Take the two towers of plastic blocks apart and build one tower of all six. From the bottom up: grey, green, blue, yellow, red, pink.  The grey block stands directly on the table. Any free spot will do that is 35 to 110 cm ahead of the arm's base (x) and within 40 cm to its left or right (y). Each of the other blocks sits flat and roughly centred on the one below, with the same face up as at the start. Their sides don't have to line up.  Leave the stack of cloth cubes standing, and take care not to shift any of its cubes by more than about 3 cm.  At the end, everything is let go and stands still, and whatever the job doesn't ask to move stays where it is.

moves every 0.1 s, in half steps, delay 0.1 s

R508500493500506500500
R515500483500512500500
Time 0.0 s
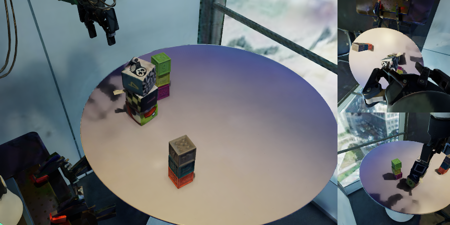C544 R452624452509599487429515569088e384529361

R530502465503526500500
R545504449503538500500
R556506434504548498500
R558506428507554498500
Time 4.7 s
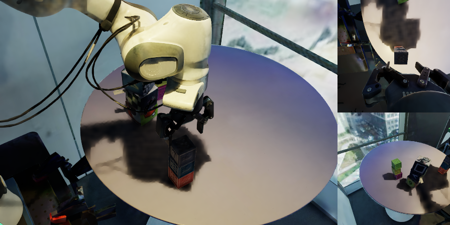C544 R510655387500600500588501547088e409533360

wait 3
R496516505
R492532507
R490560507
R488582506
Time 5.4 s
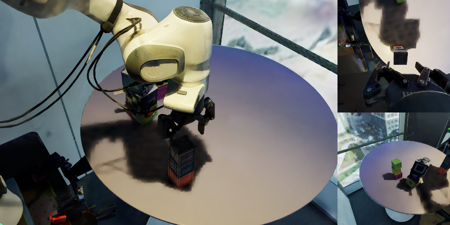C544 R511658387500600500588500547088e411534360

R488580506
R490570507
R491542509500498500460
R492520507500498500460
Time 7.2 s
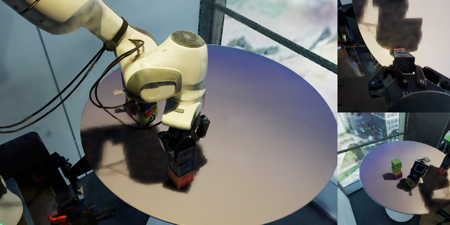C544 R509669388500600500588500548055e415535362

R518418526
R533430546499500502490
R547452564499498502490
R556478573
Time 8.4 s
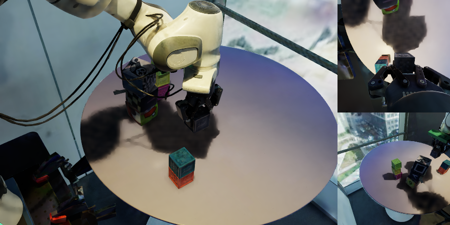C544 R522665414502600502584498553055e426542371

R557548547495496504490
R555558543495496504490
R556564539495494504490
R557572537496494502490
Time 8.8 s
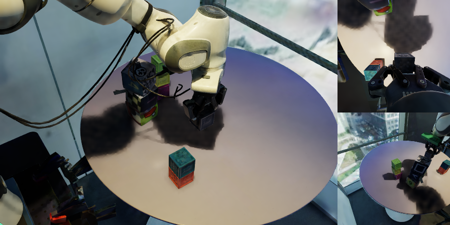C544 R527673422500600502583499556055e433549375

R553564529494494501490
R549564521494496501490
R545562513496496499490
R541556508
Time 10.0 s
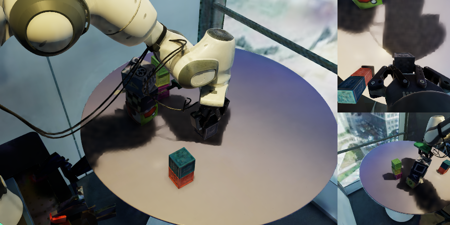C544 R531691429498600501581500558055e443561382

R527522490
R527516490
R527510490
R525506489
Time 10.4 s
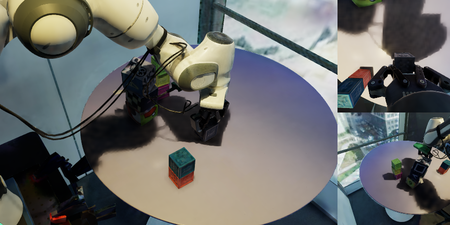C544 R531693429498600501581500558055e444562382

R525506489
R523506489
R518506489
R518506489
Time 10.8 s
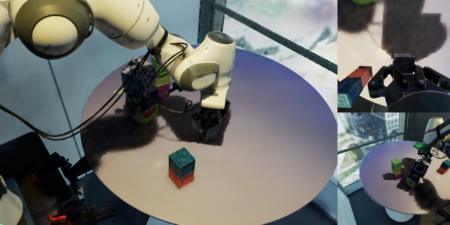C544 R533693430499600501581500559055e445563382

R517506487
R517506487
R515506489
R515506489
R515506489
R515504489
R515504489
R513504489
R511504491
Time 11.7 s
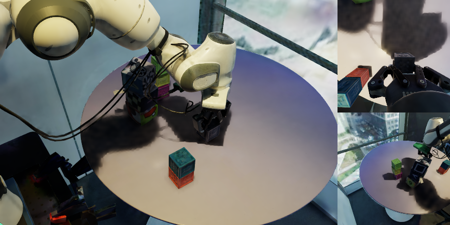C544 R533693429500600501581500559055e445563382

R509504491
R509502491
R509502491
R509502491
R509502491
R509502491
R508502493
R505502496
hold
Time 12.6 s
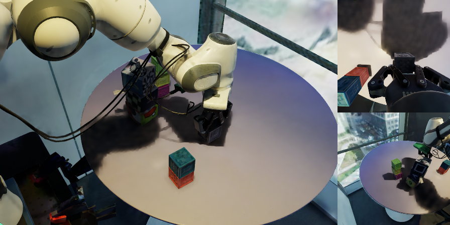C544 R535693428500600500581500559055e445564382

hold
hold
hold
hold
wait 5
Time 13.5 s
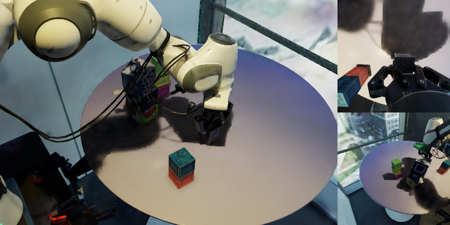C544 R535693428500600500581500558055e445564382

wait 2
R501506498
R504514495
R505520494
R508522493
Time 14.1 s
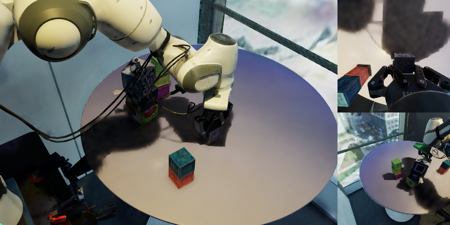C544 R535694428499600499581501558055e446565383

R508520496
R508518499
R507512500502498497520
R507508500502498497520
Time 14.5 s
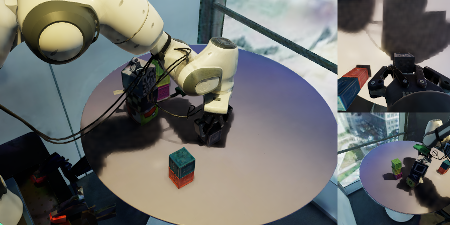C544 R534697427499600499581502558055e446566383

R509504501502498497520
R509504501502498497514
R509504501502498497505
R507506500
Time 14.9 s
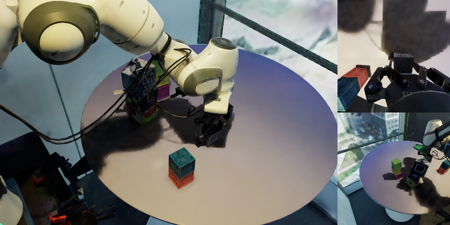C544 R535696427499600499581502558075e447566383

R507506500
R507506500
R507506500
R507504500
R507504500
R506504502
R506488502502498497513
R506472502502498497513
R500434510501498498511
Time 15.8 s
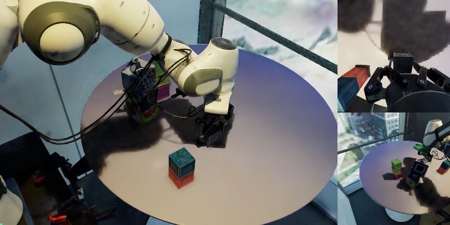C544 R536696427500600499581501558086e446565383

R495400516
R476376542
R460364568
R445372591
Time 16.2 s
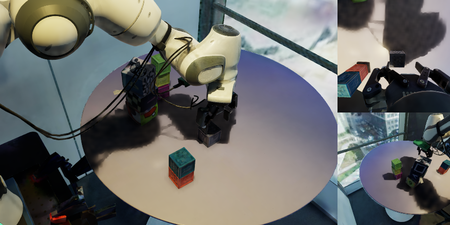C544 R537683432502600500581499559088e443561383

R436384604499504504500
R431400611499504504500
R430412612499506504500
R435426599499506504500
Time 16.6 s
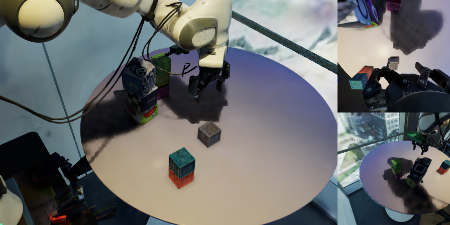C544 R529667449502600500581498559088e437557386

R439438587499506504500
R444446576499506504500
R457462548499504504500
R456464547498504503500
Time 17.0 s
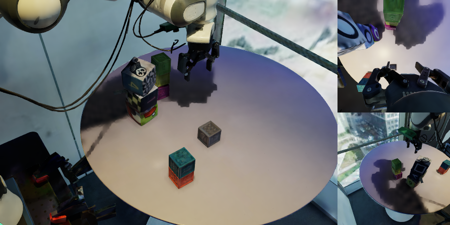C544 R523659463502600501581498558088e433556390

R451464551496504505500
R442458562496504505500
R451466551
R447468553
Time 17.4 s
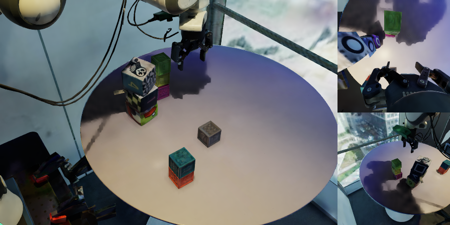C544 R517655471501600501582499557088e431556392

R442472552498504503500
R435470559
R447476545
R438476544
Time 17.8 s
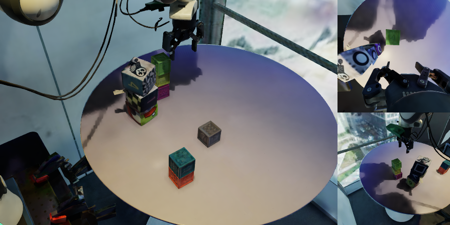C544 R510652480501600501582499557088e429556395

R434480539
R431480536498504503500
R437482528
R441488519
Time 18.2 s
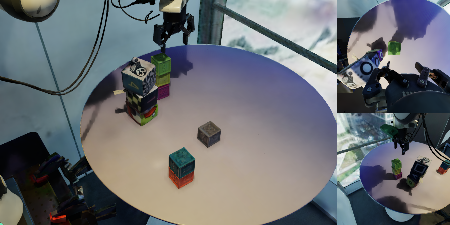C544 R502650487501600501583499556088e426555397

R447494511
R452498505
R454500499
R461498496
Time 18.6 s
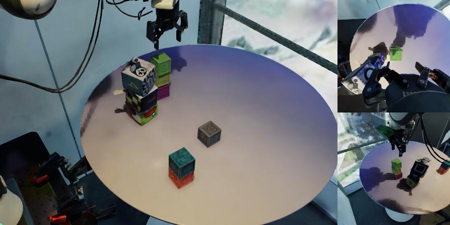C544 R498651490500600501583499556088e425555398

R468502494
R473506490
R475510489
R477512491
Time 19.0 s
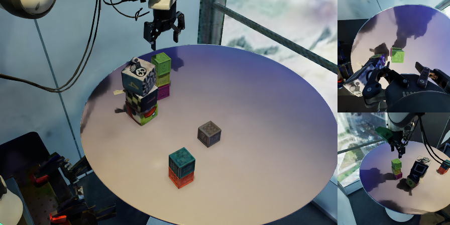C544 R496652490500600500583500556088e425555399

R480510493
R482506497
R484502498
R486500499
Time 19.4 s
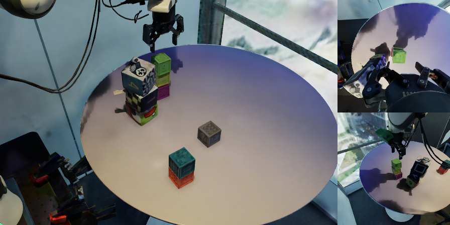C544 R495654490499600499583501556088e424555399

R486498499
R486498499
R486498499
R486498499
R486498499
R487498498
R488496496
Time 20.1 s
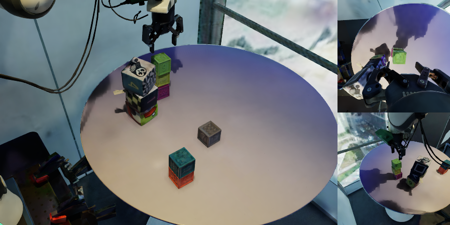C544 R494654490499600500583501556088e424555398

R494494495
R498496496
R500498497
hold
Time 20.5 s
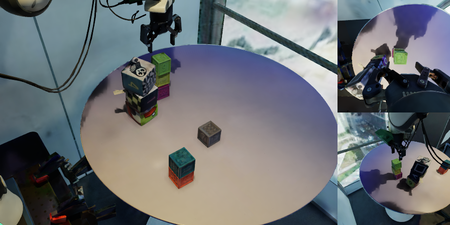C544 R493654490500600500583500555088e423554398

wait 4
R500510500500498500500
R497520500500494500500
R493542500500488500500
R490558500500482500500
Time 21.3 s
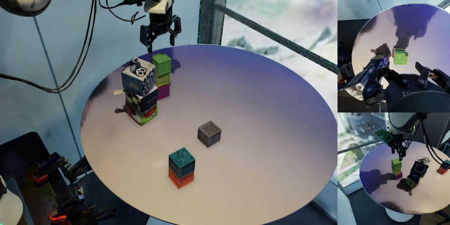C544 R493655489500600500583500556088e423554398

R492572501500484500500
R498580503500486500500
R502572504502490501500
R505562506502492501500
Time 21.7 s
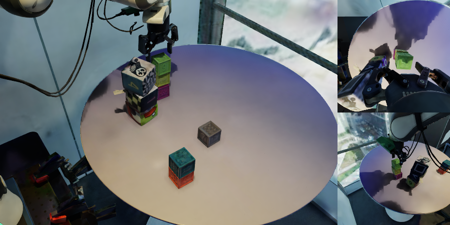C544 R491665489501600500581500559088e424555399

R507540508502492501460
R508522506500494500460
R508510506499494502460
R508508506499494502460
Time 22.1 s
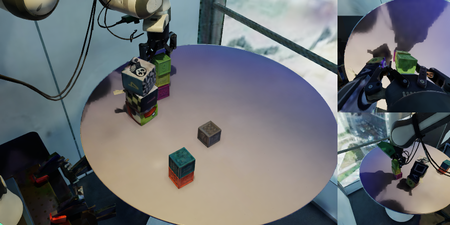C544 R491669489501600500580500560067e425557400

R508508506499494502460
R508508506499494502460
R508508506499494502460
R508508506499494502460
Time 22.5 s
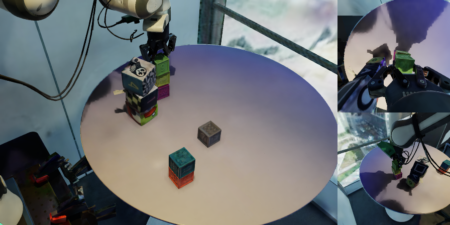C544 R491669489501600500580500560056e425557400

R508506506499494502460
R506506505
R505508504
R503508502
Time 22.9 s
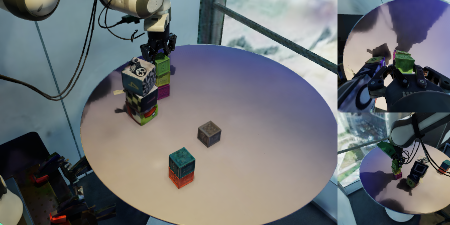C544 R491669489501600500579499562056e425557400

R503508502
R503490502
R503474502
R517450490
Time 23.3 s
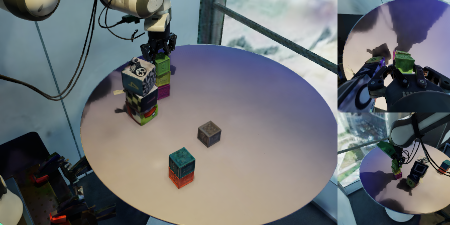C544 R492668490501600500579499562056e425557400

R527430477
R545436456
R558448438
R566464427
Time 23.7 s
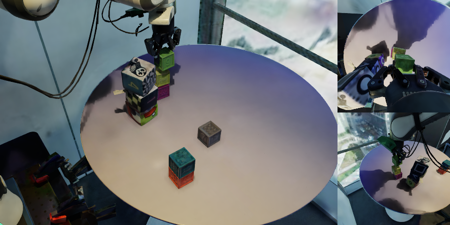C544 R498661487502600500578499562056e426556398

R544478443
R540490445501502506490
R539496444
R546500437
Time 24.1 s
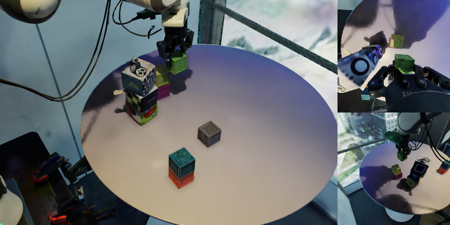C544 R508660478502600499579499562056e428555395

R535500449501502506490
R536508444501502506490
R536514444501502506490
R542520436502502507490
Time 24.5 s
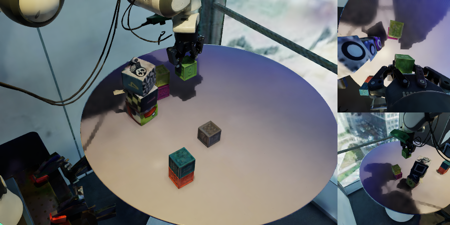C544 R516661469502600498579499562056e431556392

R532516449504502505490
R535518446504504505490
R536520444505504504490
R540524438505502504490
